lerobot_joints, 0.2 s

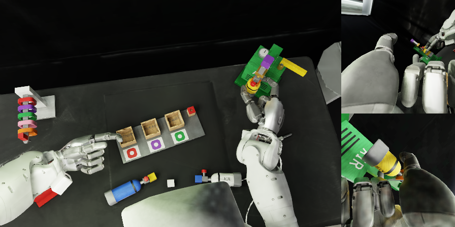R joints 7 -10 88 94 -122 -34 -19, 519 -302 136, 94 24 -25, -24 97 0, 55, tips -59 -62 202, -55 -128 201, -27 -76 100, -7 -79 93, 14 -82 85. L joints 108 -55 -55 90 18 47 15, 385 144 230, -23 -86 46, 31 -52 -80, 56, tips -52 63 198, -51 129 199, -26 77 98, -6 78 94, 16 80 88. Camera 170 25 1028, 32 -6 -94, -18 -98 0
{"right_j1.pos": 6.9, "right_j2.pos": -9.9, "right_j3.pos": 88.1, "right_j4.pos": 94.4, "right_j5.pos": -121.9, "right_j6.pos": -34.4, "right_j7.pos": -19.3, "right_grip.pos": 58, "right_thumb_x.pos": -58.6, "right_thumb_y.pos": -62.1, "right_thumb_z.pos": 201.9, "right_index_x.pos": -55.5, "right_index_y.pos": -127.7, "right_index_z.pos": 201.1, "right_middle_x.pos": -27.4, "right_middle_y.pos": -76.1, "right_middle_z.pos": 99.8, "right_ring_x.pos": -7.0, "right_ring_y.pos": -78.7, "right_ring_z.pos": 92.6, "right_little_x.pos": 13.9, "right_little_y.pos": -81.9, "right_little_z.pos": 84.6, "left_j1.pos": 108.3, "left_j2.pos": -55.2, "left_j3.pos": -54.9, "left_j4.pos": 89.7, "left_j5.pos": 17.6, "left_j6.pos": 47.4, "left_j7.pos": 15.1, "left_grip.pos": 58, "left_thumb_x.pos": -51.7, "left_thumb_y.pos": 62.9, "left_thumb_z.pos": 198.1, "left_index_x.pos": -50.7, "left_index_y.pos": 129.4, "left_index_z.pos": 198.6, "left_middle_x.pos": -25.8, "left_middle_y.pos": 77.2, "left_middle_z.pos": 98.5, "left_ring_x.pos": -5.5, "left_ring_y.pos": 78.3, "left_ring_z.pos": 94.0, "left_little_x.pos": 15.9, "left_little_y.pos": 80.4, "left_little_z.pos": 88.2}

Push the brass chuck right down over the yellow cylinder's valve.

{"right_j1.pos": 5.7, "right_j2.pos": -10.0, "right_j3.pos": 88.4, "right_j4.pos": 95.8, "right_j5.pos": -121.7, "right_j6.pos": -34.3, "right_j7.pos": -19.2, "right_grip.pos": 61, "right_thumb_x.pos": -58.6, "right_thumb_y.pos": -62.1, "right_thumb_z.pos": 201.9, "right_index_x.pos": -55.5, "right_index_y.pos": -127.7, "right_index_z.pos": 201.1, "right_middle_x.pos": -27.4, "right_middle_y.pos": -76.1, "right_middle_z.pos": 99.8, "right_ring_x.pos": -7.0, "right_ring_y.pos": -78.7, "right_ring_z.pos": 92.6, "right_little_x.pos": 13.9, "right_little_y.pos": -81.9, "right_little_z.pos": 84.6, "left_j1.pos": 108.3, "left_j2.pos": -55.2, "left_j3.pos": -54.9, "left_j4.pos": 89.7, "left_j5.pos": 17.6, "left_j6.pos": 47.4, "left_j7.pos": 15.1, "left_grip.pos": 60, "left_thumb_x.pos": -51.7, "left_thumb_y.pos": 63.0, "left_thumb_z.pos": 198.1, "left_index_x.pos": -50.6, "left_index_y.pos": 129.2, "left_index_z.pos": 198.5, "left_middle_x.pos": -25.8, "left_middle_y.pos": 77.2, "left_middle_z.pos": 98.5, "left_ring_x.pos": -5.5, "left_ring_y.pos": 78.3, "left_ring_z.pos": 94.0, "left_little_x.pos": 15.9, "left_little_y.pos": 80.4, "left_little_z.pos": 88.2}
